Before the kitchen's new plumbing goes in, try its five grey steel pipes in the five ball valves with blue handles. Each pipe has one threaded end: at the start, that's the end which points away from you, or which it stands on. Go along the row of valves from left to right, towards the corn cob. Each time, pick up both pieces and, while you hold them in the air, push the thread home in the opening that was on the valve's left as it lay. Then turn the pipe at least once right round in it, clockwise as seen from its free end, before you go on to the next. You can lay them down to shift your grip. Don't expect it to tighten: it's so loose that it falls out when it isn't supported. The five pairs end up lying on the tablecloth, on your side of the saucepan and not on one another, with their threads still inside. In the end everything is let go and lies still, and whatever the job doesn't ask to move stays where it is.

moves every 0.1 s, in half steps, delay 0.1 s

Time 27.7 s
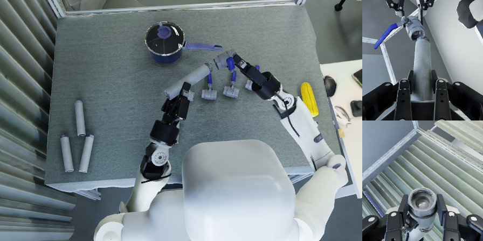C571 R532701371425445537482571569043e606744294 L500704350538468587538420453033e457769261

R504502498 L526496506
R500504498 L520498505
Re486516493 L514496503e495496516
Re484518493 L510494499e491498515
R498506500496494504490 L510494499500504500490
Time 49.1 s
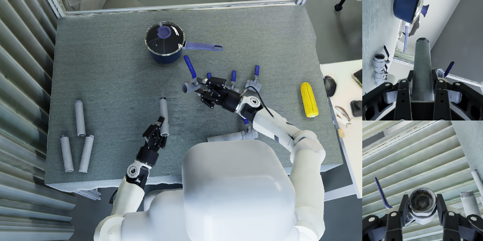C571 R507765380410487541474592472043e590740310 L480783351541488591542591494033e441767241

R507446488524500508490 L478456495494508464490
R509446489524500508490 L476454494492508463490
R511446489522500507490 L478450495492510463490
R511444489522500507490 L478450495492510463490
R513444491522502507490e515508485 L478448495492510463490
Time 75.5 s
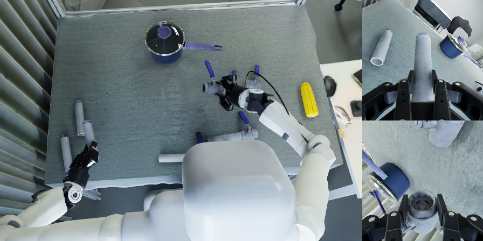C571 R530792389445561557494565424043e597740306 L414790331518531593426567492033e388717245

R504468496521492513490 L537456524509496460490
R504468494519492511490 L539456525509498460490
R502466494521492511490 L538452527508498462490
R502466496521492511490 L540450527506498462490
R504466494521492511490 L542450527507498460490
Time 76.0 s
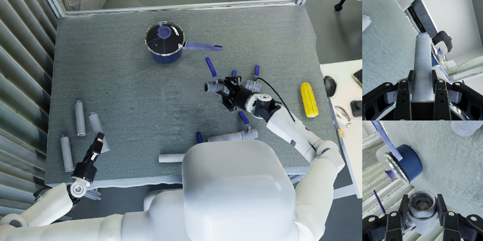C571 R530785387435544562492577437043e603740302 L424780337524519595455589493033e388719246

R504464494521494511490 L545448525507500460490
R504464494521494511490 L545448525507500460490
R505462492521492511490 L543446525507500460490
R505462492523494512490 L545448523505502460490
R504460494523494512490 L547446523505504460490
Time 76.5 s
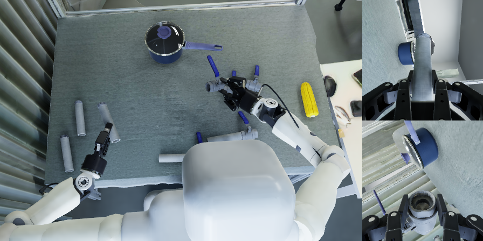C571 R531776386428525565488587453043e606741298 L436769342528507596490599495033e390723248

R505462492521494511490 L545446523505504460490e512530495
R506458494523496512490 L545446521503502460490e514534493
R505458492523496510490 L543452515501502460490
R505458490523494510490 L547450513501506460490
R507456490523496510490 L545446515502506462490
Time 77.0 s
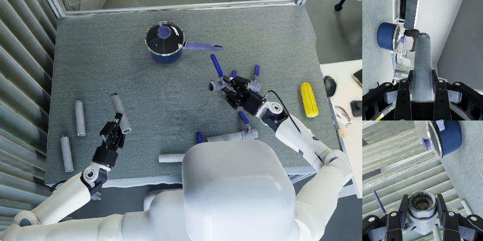C571 R532767383423505563482594470043e608741295 L449757346532497595527596494033e393730248

R506456492523498510490 L543444515502506462490e520538499
R505454490523496510490 L543446515501506460490e526544496
R505452490523496510490 L542450509499504460490
R506452492523498510490 L544452507498506462490
R506452492523498510490 L542448509498508462490
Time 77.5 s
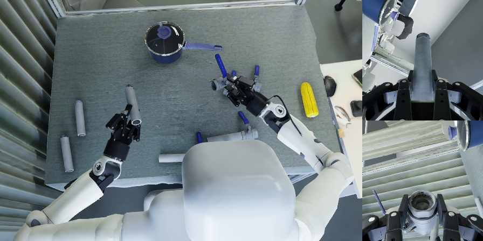C571 R533756381422486561475596489043e608742294 L461745349533488593558581490033e398738249

R505450490523498510490 L542448509498508462490e532542504
R505450490524500508490 L540448505498508462490e536546502
R503450490524500508490 L538452502497508460490
R505450492522500507490 L538454502496508462490
R505450492522500507490 L538450502498510462490
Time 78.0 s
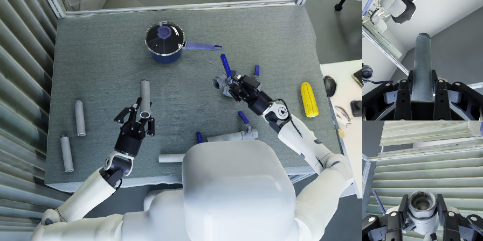C571 R534745379423470556469595508043e608743293 L472734350535480592581555481033e406747252

R503448492522502507490 L534452500496510462490
R503448492522502507490e489516491 L534454500496508462490e544538509
R503448492520502507490e487520489 L532456500494508462490e550540507
R505452492518504507490 L532458498492510461490
R503452492520504505490 L528460496494510464490
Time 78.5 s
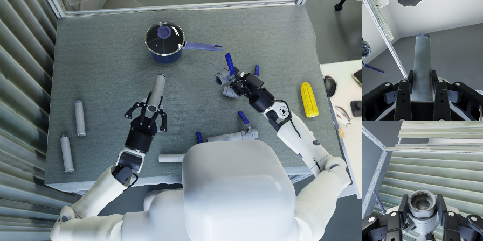C571 R534733377425457551465590525043e606745292 L481723350535475590593522470033e416756255

R503450492520504505490 L528460496494510464490
R502446494520504505490e482518493 L526462498494510462490
R502446494520504505490e476524492 L524462498492510461490e558532504
R502450494518506507490 L522464495492510463490e562530500
R503452492518506503490 L520468493492510461490
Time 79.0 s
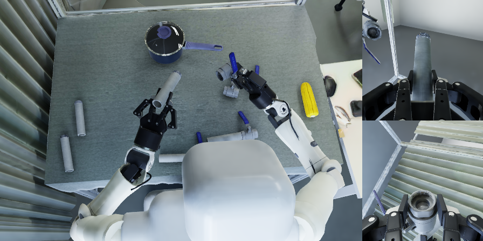C571 R535722375429447546464584541043e603748291 L488715349535470589591487460033e428762257

R503448492518506503490 L518474495490510463490
R501446492520506503490e478516499 L516474497490510463490
R501446492520508503490e472522496 L516474497490510463490
R501450492518510503490 L514474495490510463490e569520492
R499450492518512501490 L512478495490510463490e571518489
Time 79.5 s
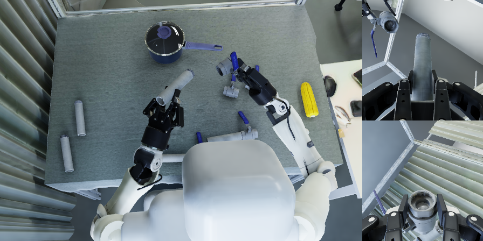C571 R534710373432439542467576556043e600751291 L493708348534468589576454454033e441767257

R495450490520512499490 L510482497490510463490
R497466492512506501490e476514498 L504488498493504478490
R497472492512508499490e472518494 L502490498493504478490
R493474490514512497490 L504492498492508473490
R495476492512508499490 L502492498493504480490
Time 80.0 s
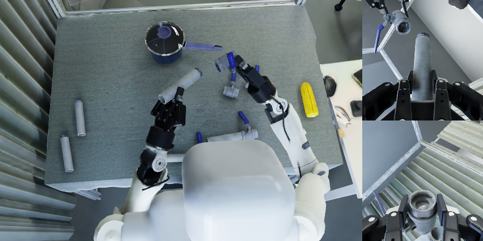C571 R532702371434436540475569568043e596753291 L495706348532467589558433454033e453769256

R495484492508508499490 L500492498493504480490
R493486492508510497490 L502492498494506476490
R491490489508508497490e478514493 L500494498494506476490e512500499
R491492489506504500490e476516492 L498496500493506478490e504500502
R491494489 L500496498493506482490
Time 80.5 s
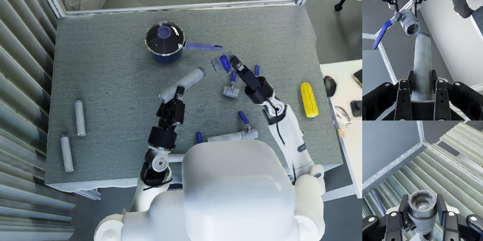C571 R530701369435436541482565574043e593755290 L495705348531467589541420457033e459770255

R496494494e494504498 L498494500497502488490e500500504
R494496494 L498496500497502488490
R496496496e494504498 L500496498499502492490e492500505
R498494496 L498496498498502494490
R500494496
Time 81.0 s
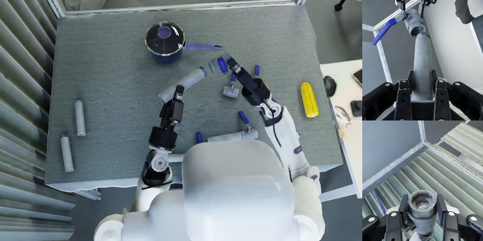C571 R528701369435435541481565574043e591756289 L495705348530468590531414459033e459770255

R500496496 L498496500
R502496498 L498496500
R502494500
R502494500
R502494498
R502496498
hold
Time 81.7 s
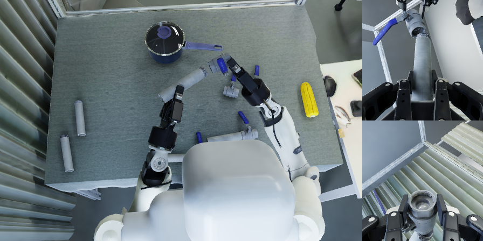C571 R528700368436435540481565574043e591756289 L495704348530468590531414459033e458770256

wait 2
Re502500500 Le490500503
R504500500 L510498503500500496490
Re500500498 L512498503e503500508
R504502500 L518498505498500494490
Re498502496 L512500505e503498510
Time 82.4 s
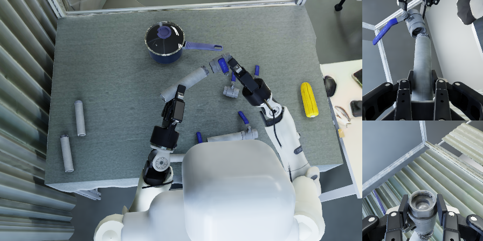C571 R529700368436435540481564574043e591756289 L497703348529467590529414459033e459769257

L514498505
L514498507
L514496503
Re494504498 L506496500e497498508
L506496498
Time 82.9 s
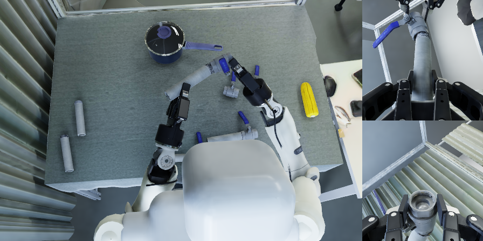C571 R529700368436435540481564574043e590756289 L500703349529467590528413459033e460769260

R498504502498496504490 L508496499500500498490
R498506504494492506490 L508496501502502496490
R496506506491488509490 L508500506502504496490
R495508508491484511490 L507504510502506494490
R496506506495490508490e474508502 L505502508
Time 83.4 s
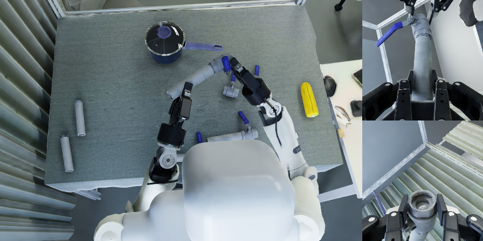C571 R529701369437432538470567568043e588757289 L501702350530465589525413457033e461769260

R496506506496492506490e470510500 L501504508502502498490
R498506506491488511490 L503506508502504496490
R496506506494490508490 L501506508
R496502502 L500504504
hold
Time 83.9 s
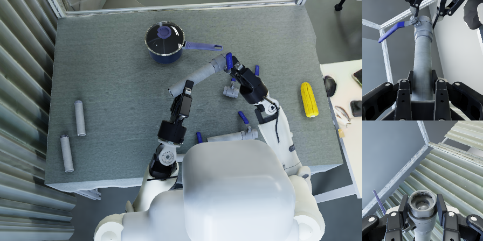C571 R529702370438431537462568563043e585758290 L502703351531463587522413455033e460769260

hold
hold
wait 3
R498502498496500496490 L500504500508500505490
R498506498492500494490 L498506498517498511490
R498512498489500491490 L498512498523498518490
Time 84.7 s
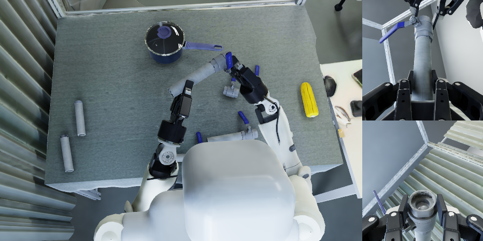C571 R528702370437433539463570562043e586758289 L502703351532458585525417450033e458769260

R498516500487500489490 L500516498525498518490
R500518498485500489490 L502520498529496520490
R502520498483500487490 L502520496531496522490
R502522498483500487490 L504522496531496524490
R504522498485500487490 L504524496533496522490
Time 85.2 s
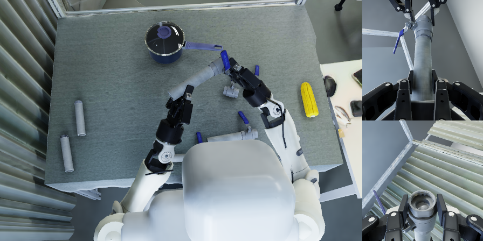C571 R528707370430445547471581551043e592757286 L502707349538443573540440431033e448768261

R504524496485500487490 L504526494533496522490
R504524496485502487490 L506526494533496522490
R506524496485502487490 L506526494531494522490
R506524496485500487490 L506526494531494522490
R506526494485500487490 L506528492533494520490
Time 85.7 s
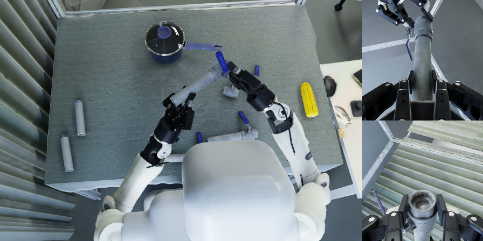C571 R529713369425461553481590539043e599755283 L504714347547431555553472420033e442766265

R508526495485500487490 L508528493533494520490
R508526495485500487490 L508528493533494522490
R508526493487500485490 L508528493533494522490
R510526493487502485490 L510528493533494522490
R510528493487502487490 L510528493533494520490
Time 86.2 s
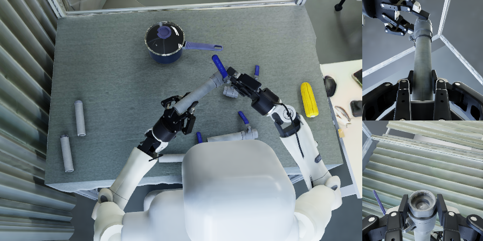C571 R530720367421478557492596527043e605752281 L506722344558427536559508420033e439764270

R513528491487502487490 L513528491533494520490
R513528491487502485490 L513530489531494522490
R515528489487502485490 L513530489531494522490
R515528489487502487490 L515530489533494522490
R517530487487502487490 L517530489533494522490
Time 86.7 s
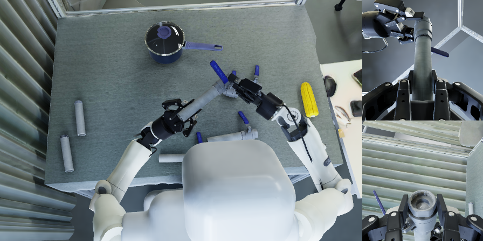C571 R533728365419495559505599515043e611749278 L510731341571431518559542431033e438761276

R517530487487504487490 L515530489533494522490
R519530485487504487490 L515532489533494520490
R519530485487504487490e529476486 L517532489533496520490
R521530485487506487490e529476486 L519530491533496522490
R523532483487506487490 L519530489533496522490
